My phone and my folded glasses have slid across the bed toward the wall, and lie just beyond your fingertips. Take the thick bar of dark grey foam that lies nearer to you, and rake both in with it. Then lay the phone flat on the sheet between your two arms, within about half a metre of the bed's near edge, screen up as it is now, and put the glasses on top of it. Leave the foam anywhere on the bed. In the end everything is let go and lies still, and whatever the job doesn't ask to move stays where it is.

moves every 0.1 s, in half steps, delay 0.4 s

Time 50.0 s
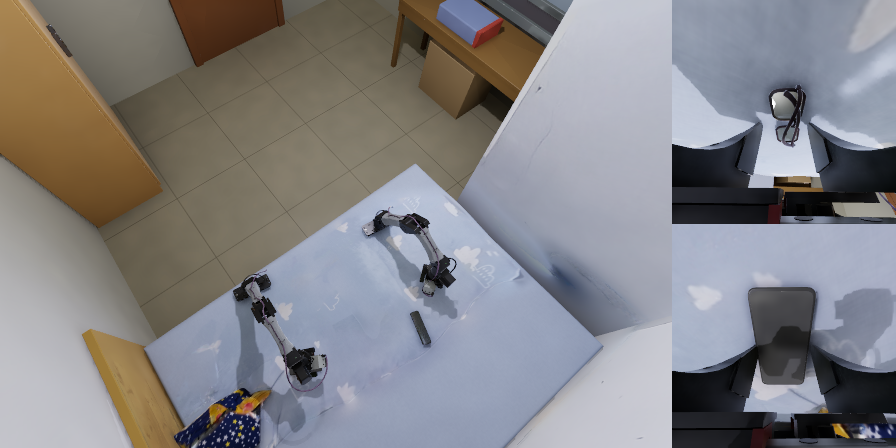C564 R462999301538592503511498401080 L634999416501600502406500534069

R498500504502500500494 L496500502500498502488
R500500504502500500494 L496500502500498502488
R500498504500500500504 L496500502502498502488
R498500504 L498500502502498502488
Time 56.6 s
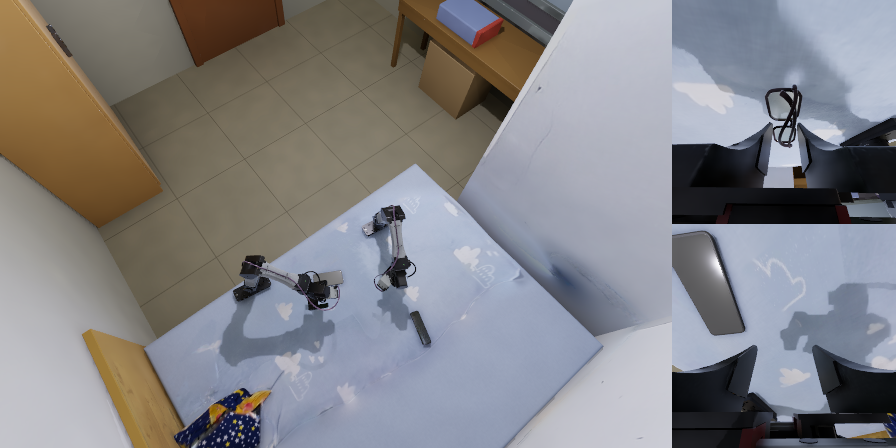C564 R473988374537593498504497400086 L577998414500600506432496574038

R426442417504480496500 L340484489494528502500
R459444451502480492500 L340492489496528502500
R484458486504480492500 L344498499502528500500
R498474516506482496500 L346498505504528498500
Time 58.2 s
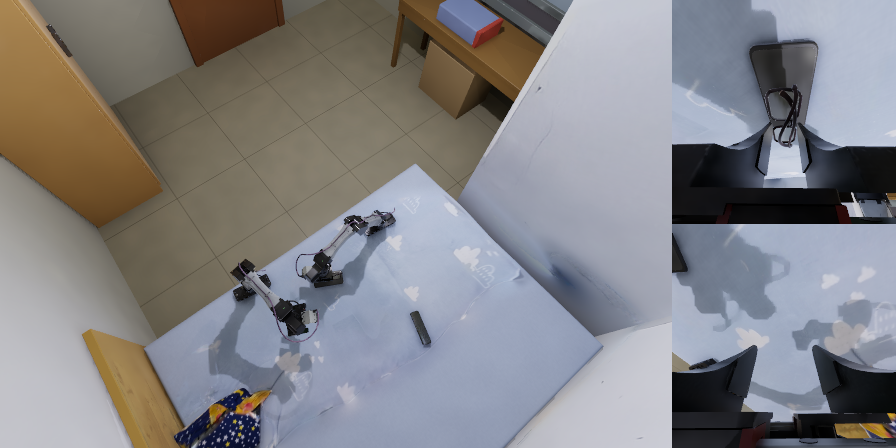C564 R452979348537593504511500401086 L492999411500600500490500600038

hold
hold
hold
hold
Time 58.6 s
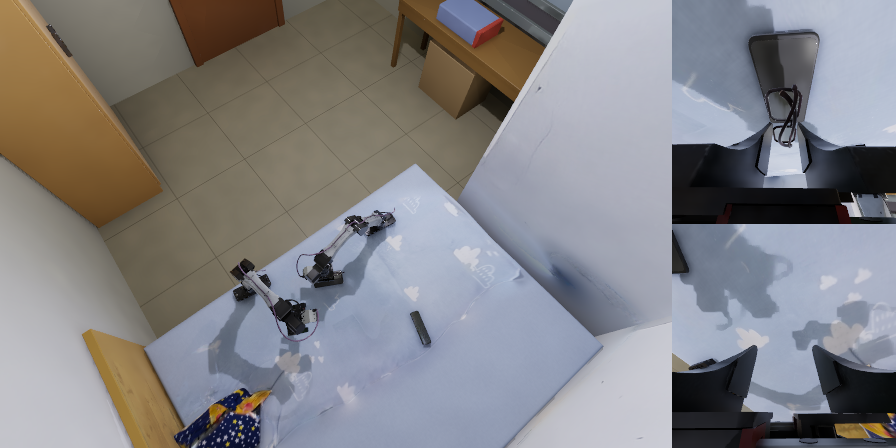C564 R452979348538593503511499401086 L494998412502600501489499599038

L486518496500498500500
L474536494500494500500
L468548493500492500500
L470552495500494502500
L472544495496496504500
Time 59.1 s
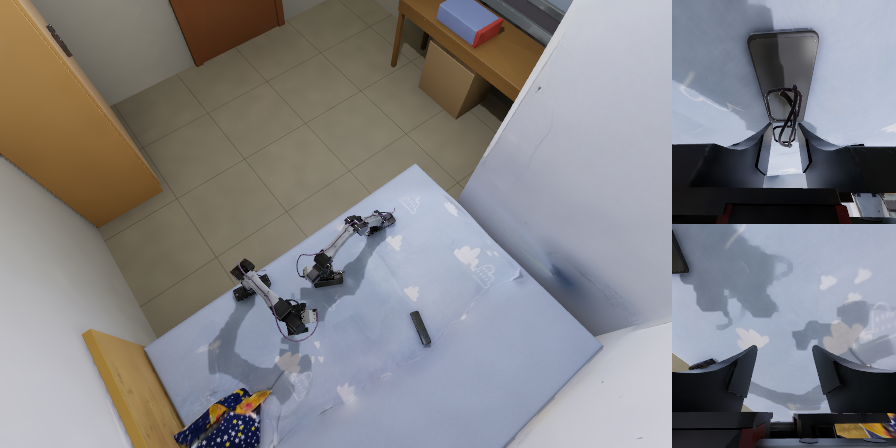C564 R452978348538593503511499401086 L494998412502600501488499599038

L472534495494500506500
L476522494494500506500
L482520498496502504500
L486518500496502504529
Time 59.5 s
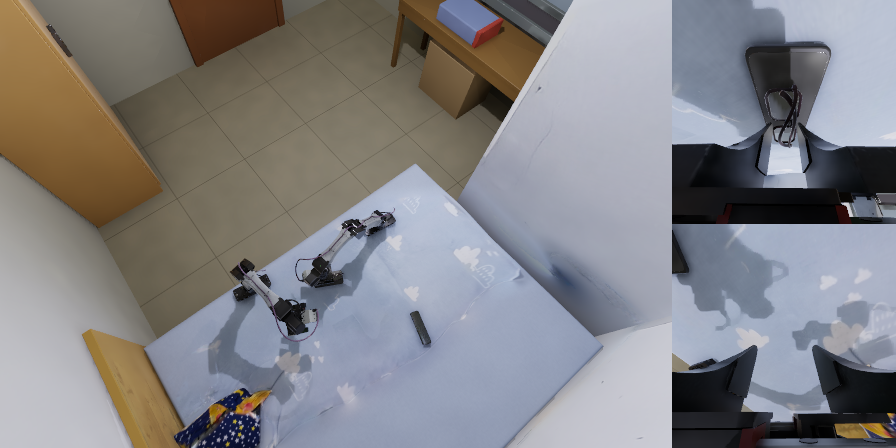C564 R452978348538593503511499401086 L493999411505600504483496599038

L486516502498502502529
L488516502498502502520
L488514502
L490512502
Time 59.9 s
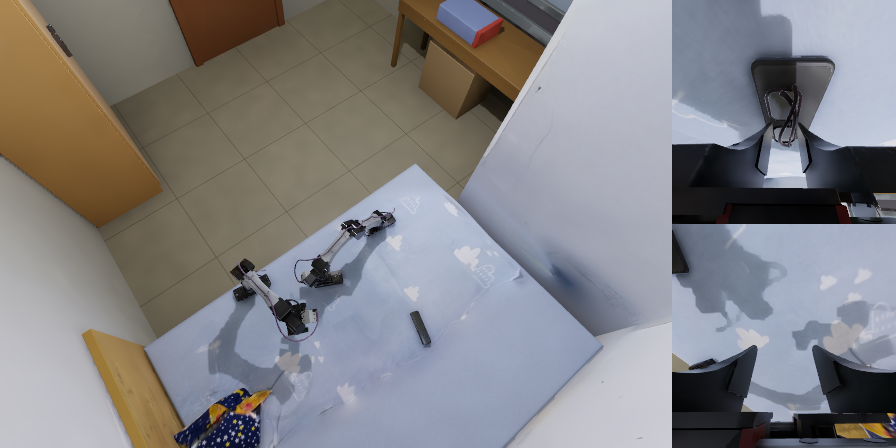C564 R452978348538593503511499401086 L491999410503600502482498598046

L494510504
L498508502
L500476500
L500448500
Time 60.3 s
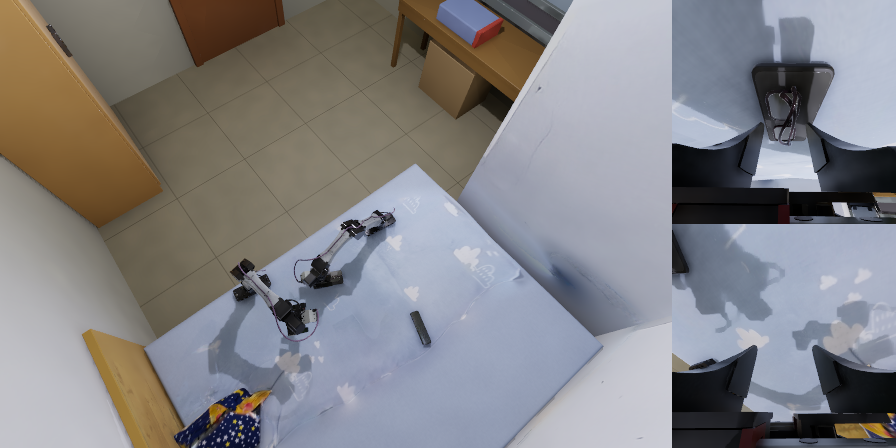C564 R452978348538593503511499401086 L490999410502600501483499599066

L516414502
L534386501
L584392506
L624388506
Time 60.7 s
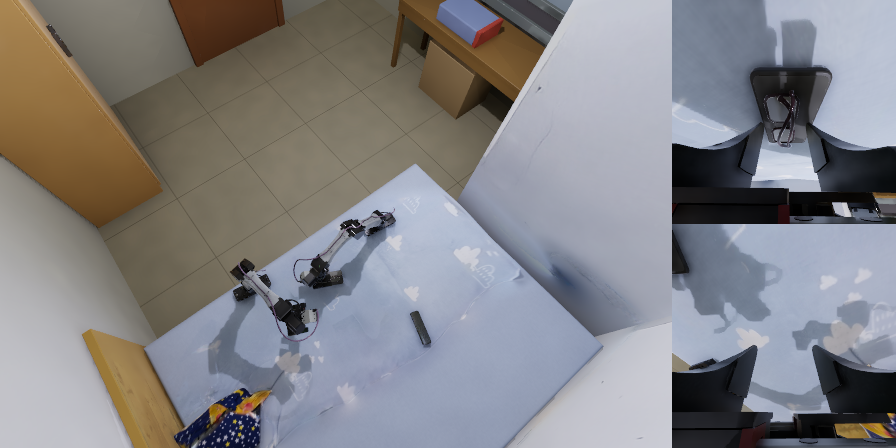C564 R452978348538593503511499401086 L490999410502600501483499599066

L656388499
L660394491494504506500
L652412489492508506500
L644424491492510506500
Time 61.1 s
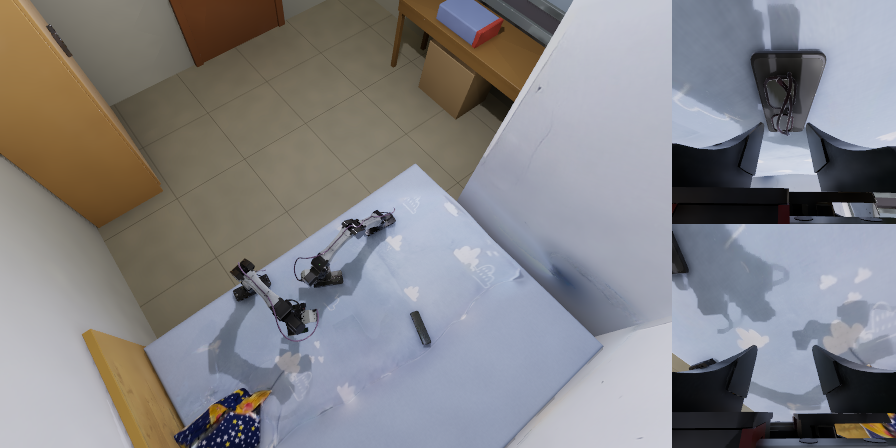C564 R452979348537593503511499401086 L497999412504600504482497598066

L642428491490512506500
L642426489490512506500
L644424491490514506500
L646426495490514504500
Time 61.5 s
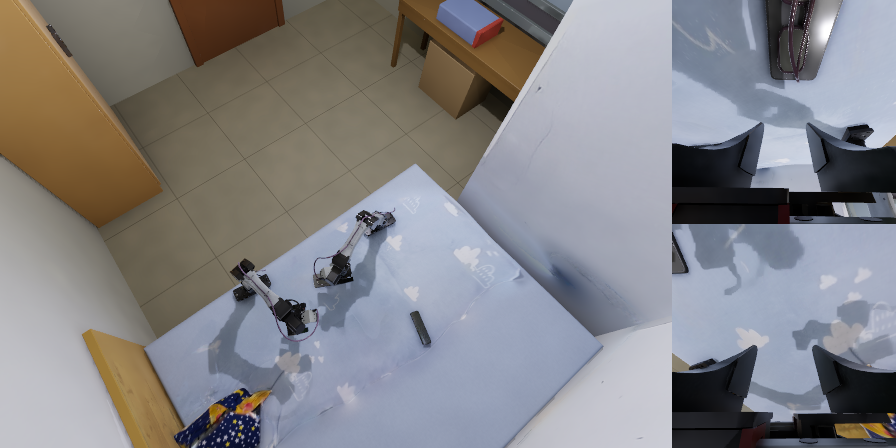C564 R452979348537593503511499401086 L523989412504600506478495598066

L642430505494514502500
L636432512498514500500
L590444516500516500500
L548454519500516500500
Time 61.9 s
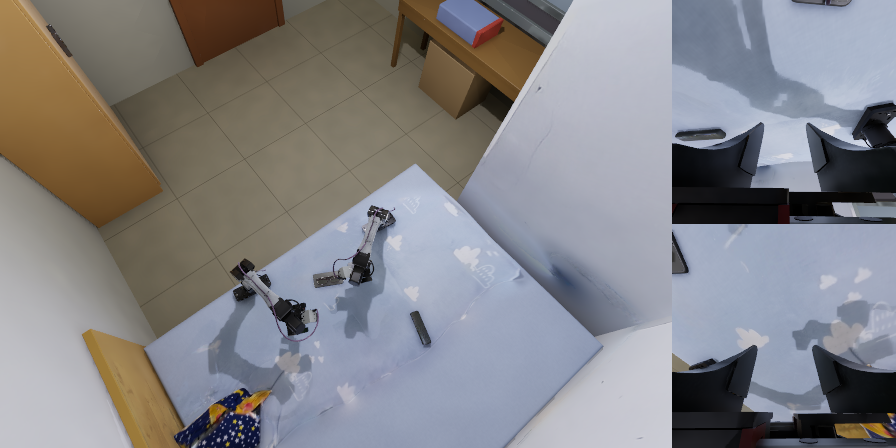C564 R452979348537593503511499401086 L546983409502600503478498597066

L516456518498514500500
L506458516496512500500
L506458516496508500500
L506458516494508500500
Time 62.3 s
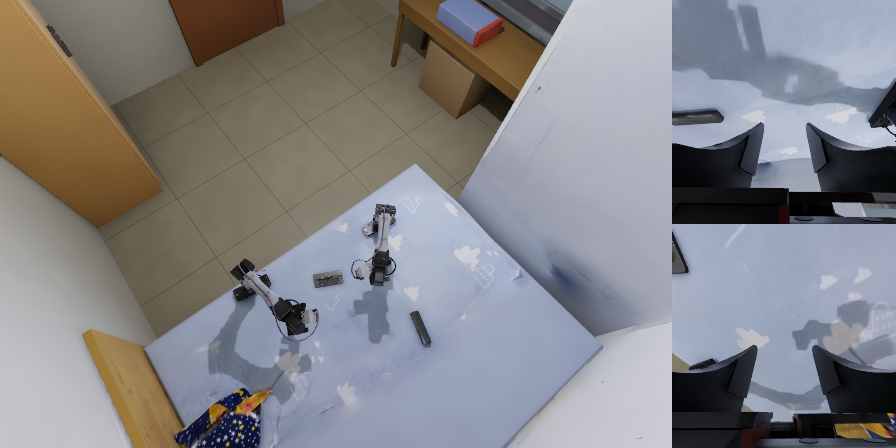C564 R452979348537593503511499401086 L563980408501600503478497598066

L504462514496506500500
L504474508
L502490504
hold
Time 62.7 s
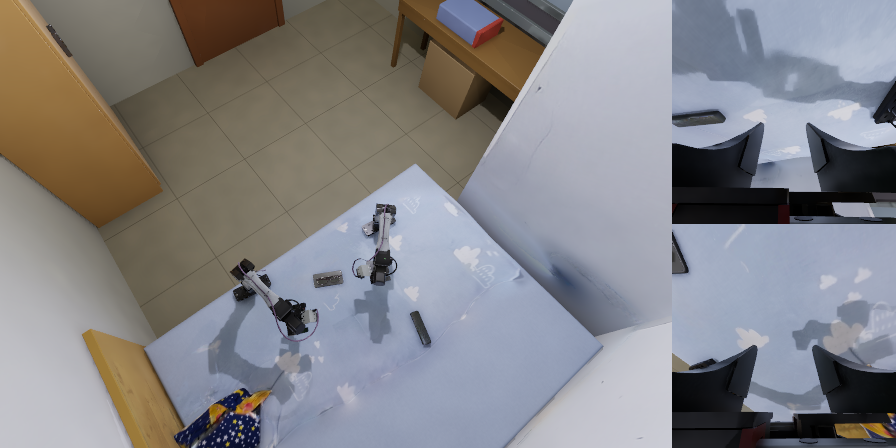C564 R452979348537593503511499401086 L563978409501600503482497598066

L500500494
L500500494
L500500494
L500504496
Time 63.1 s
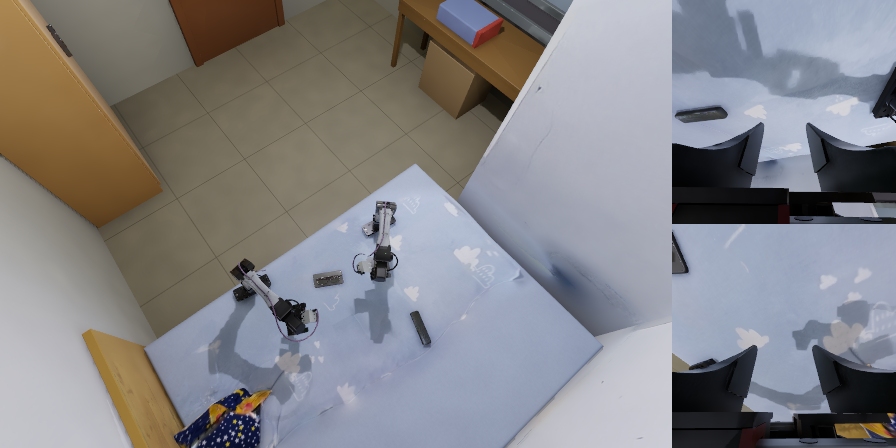C564 R452979348537593503511499401086 L563974411501600502484498599066

L500504498
L500504498
L500504498
L498504498
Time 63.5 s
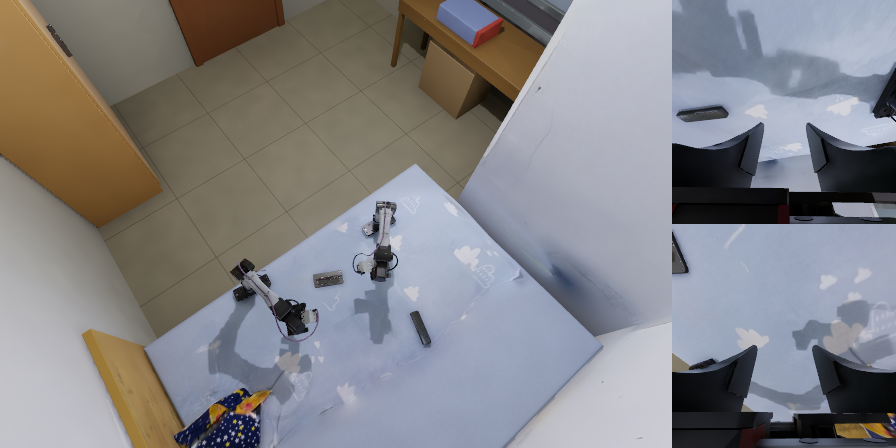C564 R452979348537593503511499401086 L563974410501600502484499599066

L498504498
L500504498
L500504498
L500504498
L500504498
L500504498
L500504498
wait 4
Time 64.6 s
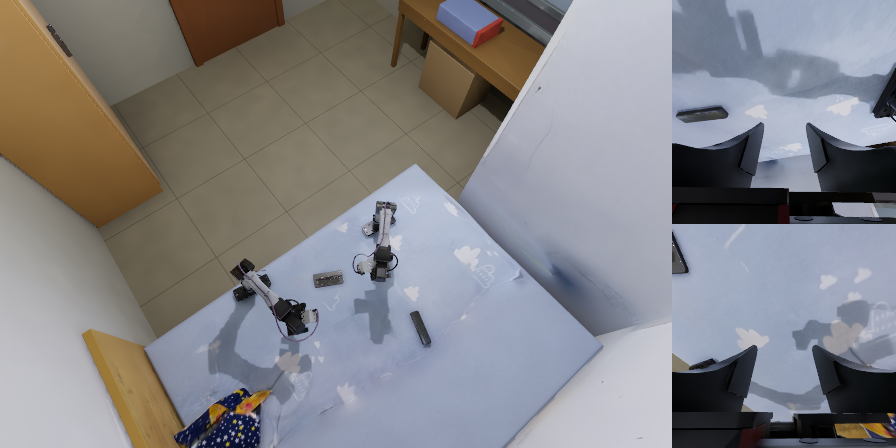C564 R452979348537593503511499401086 L563974410501600502484498599066

done
